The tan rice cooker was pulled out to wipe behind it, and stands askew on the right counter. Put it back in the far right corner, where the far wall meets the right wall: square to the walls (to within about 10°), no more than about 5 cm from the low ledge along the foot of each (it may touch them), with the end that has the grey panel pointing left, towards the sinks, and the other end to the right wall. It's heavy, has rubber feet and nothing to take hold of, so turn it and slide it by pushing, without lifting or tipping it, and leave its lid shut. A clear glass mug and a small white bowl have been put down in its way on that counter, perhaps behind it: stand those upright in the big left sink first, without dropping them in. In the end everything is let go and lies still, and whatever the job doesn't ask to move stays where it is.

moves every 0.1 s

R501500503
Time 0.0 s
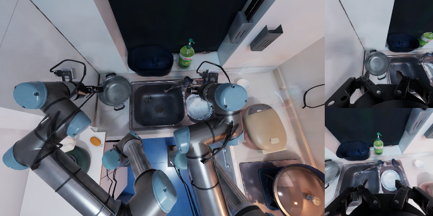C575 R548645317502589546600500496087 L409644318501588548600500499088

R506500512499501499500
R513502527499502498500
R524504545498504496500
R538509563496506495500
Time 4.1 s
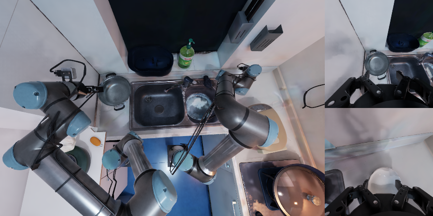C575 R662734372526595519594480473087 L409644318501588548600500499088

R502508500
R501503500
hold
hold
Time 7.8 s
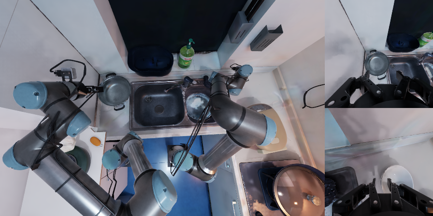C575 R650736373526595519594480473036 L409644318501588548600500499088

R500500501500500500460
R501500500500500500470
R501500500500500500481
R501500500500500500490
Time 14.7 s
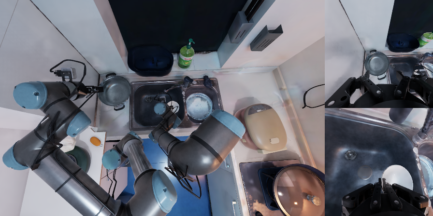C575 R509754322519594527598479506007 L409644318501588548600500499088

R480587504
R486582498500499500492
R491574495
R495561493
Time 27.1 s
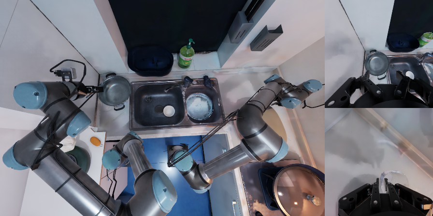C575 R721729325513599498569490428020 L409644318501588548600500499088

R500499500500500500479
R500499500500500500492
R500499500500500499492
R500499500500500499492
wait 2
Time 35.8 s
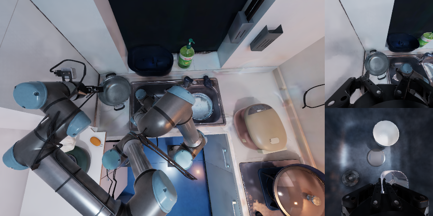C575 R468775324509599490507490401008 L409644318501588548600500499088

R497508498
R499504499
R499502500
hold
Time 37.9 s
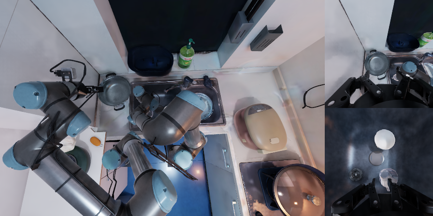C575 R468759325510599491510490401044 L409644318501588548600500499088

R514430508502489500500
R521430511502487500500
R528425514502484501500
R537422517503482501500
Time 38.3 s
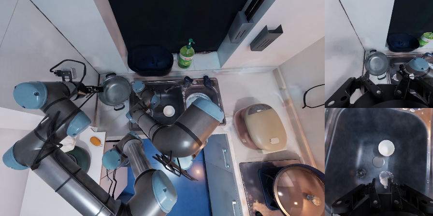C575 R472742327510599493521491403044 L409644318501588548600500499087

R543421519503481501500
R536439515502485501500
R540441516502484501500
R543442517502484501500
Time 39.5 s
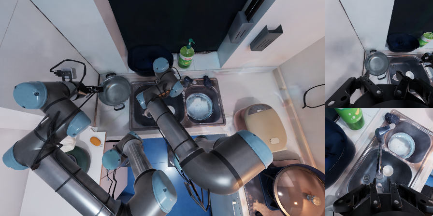C575 R503701341508600502558497419039 L409644318501588548600500499087

R568442525502480502500
R553456519502485502500
R537469513501489501500
R522482507501494501500
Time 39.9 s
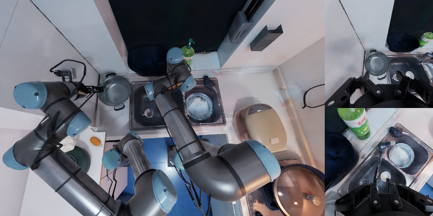C575 R518689346506600504569499428034 L409644318501588548600500499087

R511491503500497500500
R506495501
R503497500
R502498499
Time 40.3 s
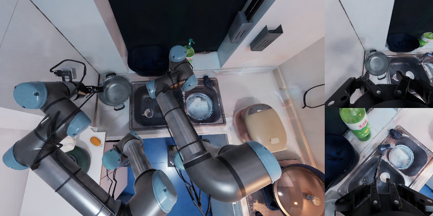C575 R520687347505600505571499430034 L409644318501588548600500499087

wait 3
R505501500
R517505502501500501500
R536511503502501501500
R559519503503502502500
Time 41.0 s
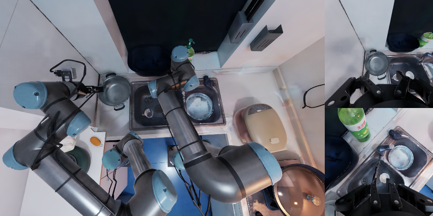C575 R524688347505600505571500430034 L409644318501588548600500499087

R584527501505504502500
R608535495506505502500
R629541485507506501500
R605533484506504500500
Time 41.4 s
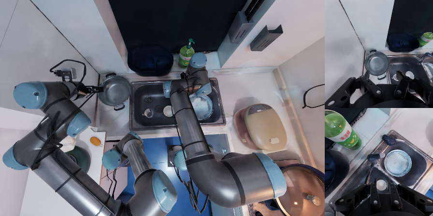C575 R543694348504600509569504428034 L409644318501588548600500499087

R617536472507505499500
R627539456507505498500
R603531461506504498500
R616535444507505497500
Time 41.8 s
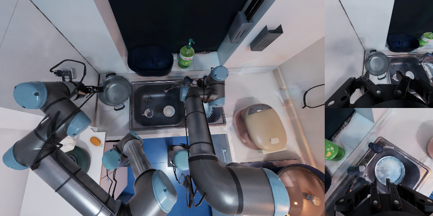C575 R572703341505599514566507425034 L409644318501588548600500499087

R623538425508506496500
R599531435506505496500
R606534415507506494500
R575524434505504495500
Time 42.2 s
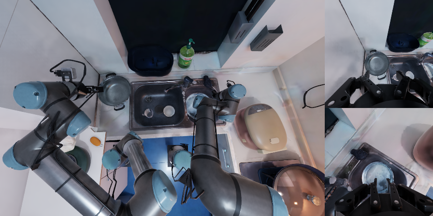C575 R602712323510598520562510422034 L409644318501588548600500499087

R582528414505505494500
R584530394505506492500
R567524410504505493500
R566526393503506491500
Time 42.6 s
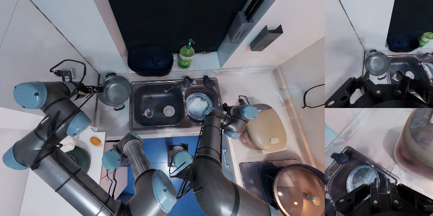C575 R619717305515596523560510421034 L409644318501588548600500499087

R559526382503506490500
R544520405502505492500
R538520396501505491500
R529519394500506490500
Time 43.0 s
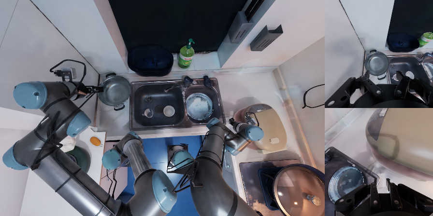C575 R633723277524594524556507418034 L409644318501588548600500499087

R522518391500506490500
R515516396499506490500
R509513411499505491500
R504509433499503494500
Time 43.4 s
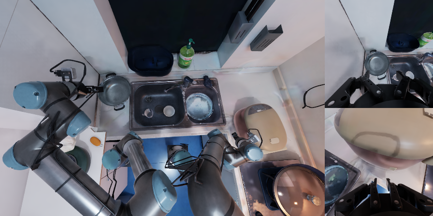C575 R638727253533592523553502415034 L409644318501588548600500499087

R501506457499502496500
R500504475
R499502487
R499501494
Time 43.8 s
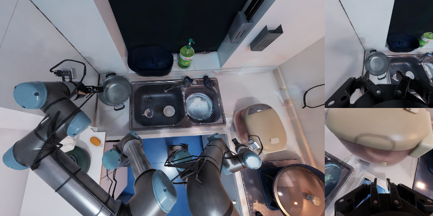C575 R638728245535591521552500414034 L409644318501588548600500499087

R499501497
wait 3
R504502499501498500500
R516508498502494499500
R532518495504489497500
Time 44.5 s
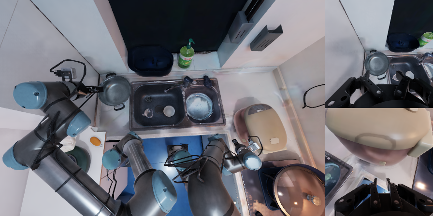C575 R639729244535591523553500415034 L409644318501588548600500499087

R548528490506483495500
R557536483507480492500
R557540477507479491500
R547536477506483491500
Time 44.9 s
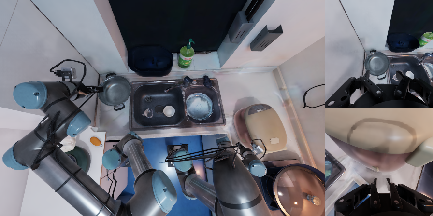C575 R651737241536588533565502424034 L409644318501588548600500499087

R532526482504488493500
R519517488502493495500
R510509494501496497500
R505505497
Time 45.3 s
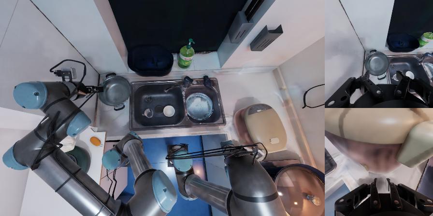C575 R657742237537585538571500430034 L409644318501588548600500499087

R503502499
hold
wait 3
R503499503
R506499505
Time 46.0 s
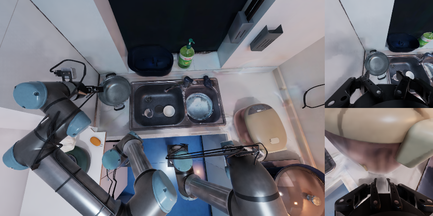C575 R658742237537585538572500430034 L409644318501588548600500499087

R508497506
R508495506
R509494506500499501500
R508493505
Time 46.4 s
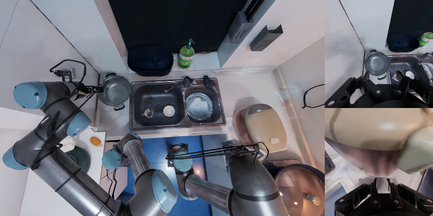C575 R660741239537585538572500430034 L409644318501588548600500499087

R509491505
R509491505500498500500
R509491505
R510489505
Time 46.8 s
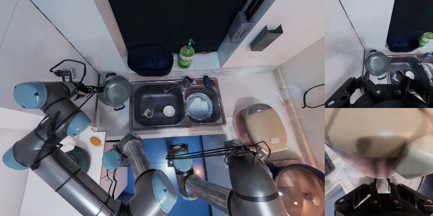C575 R661740239536585538572500431034 L409644318501588548600500499087

R514488505501496499500
R518488505501494499500
R516490504501494499500
R518491504501493499500
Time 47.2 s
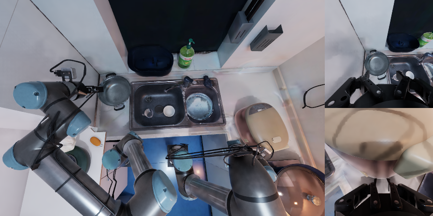C575 R665738240535585540575500434034 L409644318501588548600500499087

R519493504501493500500
R522493505500492500500
R518494505500494500500
R519494505500493500500
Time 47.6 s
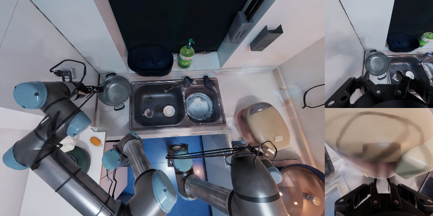C575 R668737240533585541578501437034 L409644318501588548600500499087

R521493506500493499500
R527491507500491499500
R524492507500492499500
R529490508500490499500
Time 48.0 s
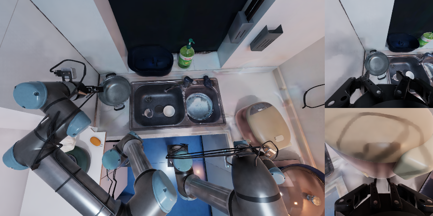C575 R670736240531585542580501439034 L409644318501588548600500499087

R532489509501489499500
R538488511500487499500
R533489511501489499500
R538487512501488499500
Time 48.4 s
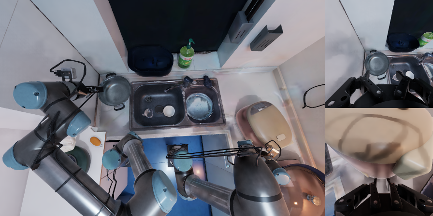C575 R675735241529585544583500445034 L409644318501588548600500499087

R534488512501489499500
R528489511501490500500
R526490511501491500500
R525490511500491500500
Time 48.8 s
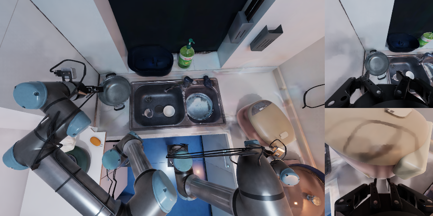C575 R680734243526585546587500450034 L409644318501588548600500499087

R523491511499491500500
R528489514499489501500
R524491513499491500500
R521492514499492500500
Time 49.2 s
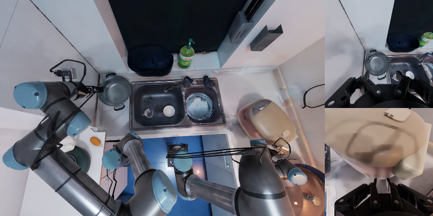C575 R686732245522586546590500456034 L409644318501588548600500499087

R520493514499492500500
R521493515499492501500
R522493515499492501500
R524492517499490500500
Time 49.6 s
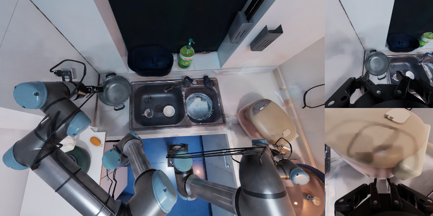C575 R688731245521586546591500458034 L409644318501588548600500499087

R529490520499489501500
R529490521500489500500
R521492517500492500500
R523491519500491500500
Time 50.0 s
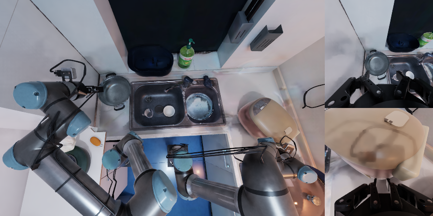C575 R692730247518587547593500463034 L409644318501588548600500499087

R522491520500490500500
R527489523500489500500
R527489524501489500500
R526489524501489500500
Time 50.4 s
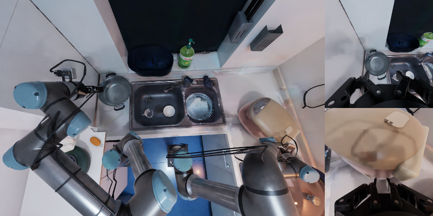C575 R695730248516587547594500466034 L409644318501588548600500499087

R531487528501487499500
R527488529503488499500
R522490525503490499500
R523490526504489499500
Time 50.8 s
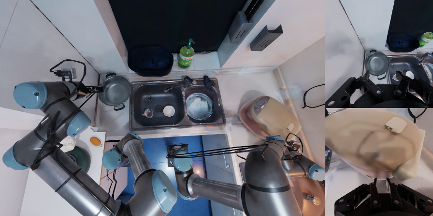C575 R700728252513586548596500473034 L409644318501588548600500499087

R521491524503490499500
R525489528503488499500
R523489529503489499500
R519490526502490500500
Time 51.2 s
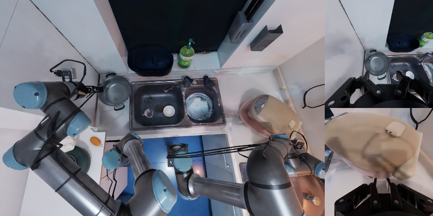C575 R705726257510585551598500481034 L409644318501588548600500499087

R517491524502491500500
R513493519501493500500
R512494519501494500500
R513493520501493500500
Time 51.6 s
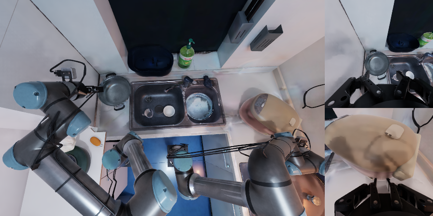C575 R708725259508585552599500485034 L409644318501588548600500499087

R517492524501492500500
R517491527501491500500
R513493522501493500500
R515492526501491500500
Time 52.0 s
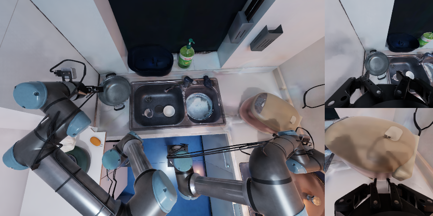C575 R712723263505585552600500490034 L409644318501588548600500499087

R514492527501491500500
R513492526501492500500
R513493525500492500500
R511494523500493501500
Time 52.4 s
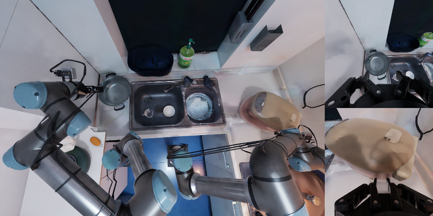C575 R714722265503585553600500494034 L409644318501588548600500499087

R514493528500491500500
R512492530501491500500
R512493529501491500500
R514491534501490500500
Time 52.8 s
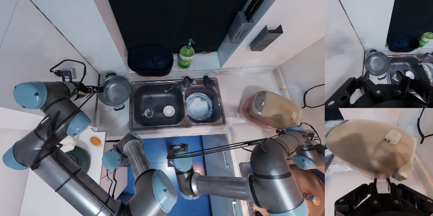C575 R717721269501585552600500499034 L409644318501588548600500499087

R511492530501492500500
R507495516501494501500
R507495510501494501500
R504496502501496501500
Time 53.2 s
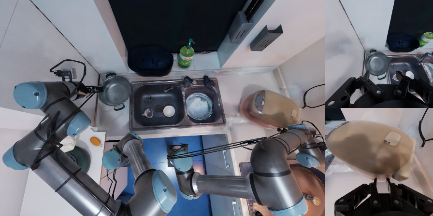C575 R719720272499585553600500503034 L409644318501588548600500499087

R503497499501496501500
R488484485501505500510
R473471472500513500510
R473473473500513500510
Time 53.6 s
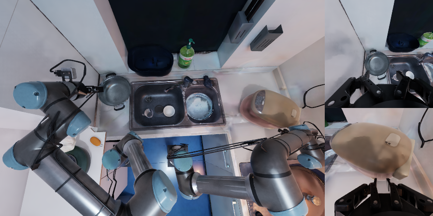C575 R717717270499585553600501501037 L409644318501588548600500499087

R478477479500511500510
R486487488500507500505
R492493494500504500500
R500500500500500500500
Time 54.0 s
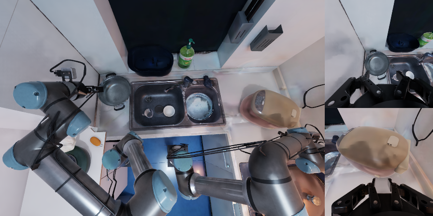C575 R713713266503585553600501494044 L409644318501588548600500499087

R500500500
hold
hold
hold
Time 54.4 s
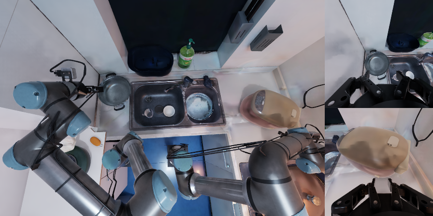C575 R713713266502585553600500495044 L409644318501588548600500499087

hold
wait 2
R499503501500502500500
R497511503499504500500
R493523506499507500500
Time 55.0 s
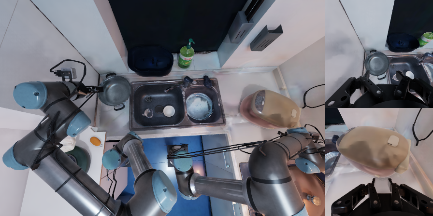C575 R713714266502585553600501495044 L409644318501588548600500499087

R487535509498511500500
R480545512498514500500
R474551513499517500500
R467555514499519499500
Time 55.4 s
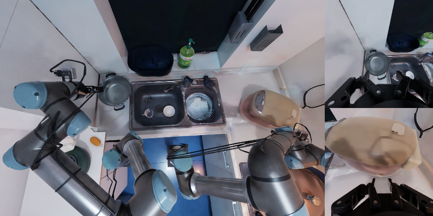C575 R709725268508586551599501484044 L409644318501588548600500499087

R462554512500520499500
R460550510501520499500
R460542508501519499500
R464533506501516499500
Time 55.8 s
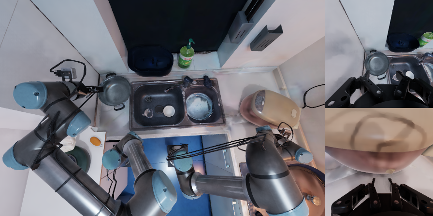C575 R701737271515586550595500470044 L409644318501588548600500499087

R471523504501513499500
R481514502501508499500
R488507501501505499500
R494502501
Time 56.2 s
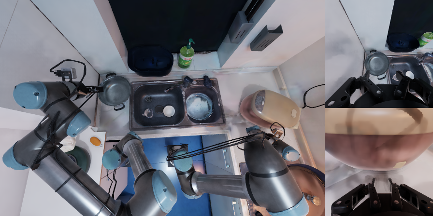C575 R695742272521585548592500460044 L409644318501588548600500499087

R497500501
hold
hold
hold
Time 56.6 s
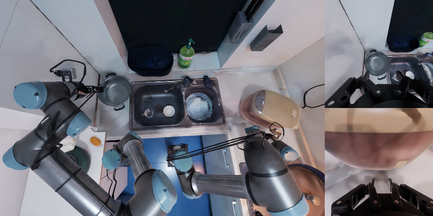C575 R694743272521585548591500460044 L409644318501588548600500499087

R500498500
R500498500
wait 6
R503500506
R506500511
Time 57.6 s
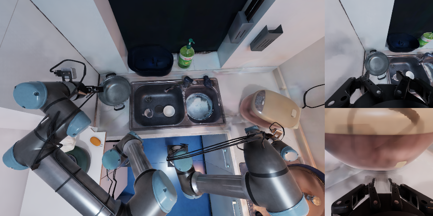C575 R694742272522585549591500459044 L409644318501588548600500499087

R509499517
R510500519
R510499517
R508497514500499501500
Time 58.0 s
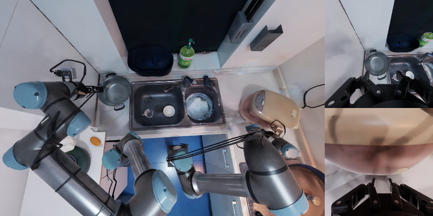C575 R696741276522585549591500459044 L409644318501588548600500499087

R507495512
R507494510500498501500
R506493509
R506493509
